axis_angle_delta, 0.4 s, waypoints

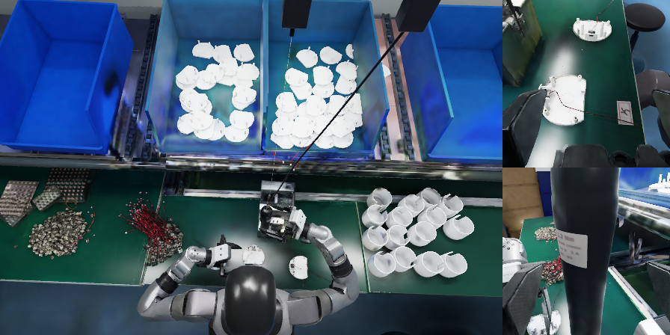R 259 -39 269, 31 95 -1, 95 -31 -2, 81. L 163 45 100, 4 -88 -47, -100 -5 1, 81. Camera -92 9 1172, 51 1 -86, 4 -100 1

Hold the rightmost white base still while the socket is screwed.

right position: -1.1 -6.1 0.1; rotation: -0.02 -0.31 0.95 2.1; gripper: 8.1
left rotation: 0.24 -0.72 0.65 0.1; gripper: 8.1
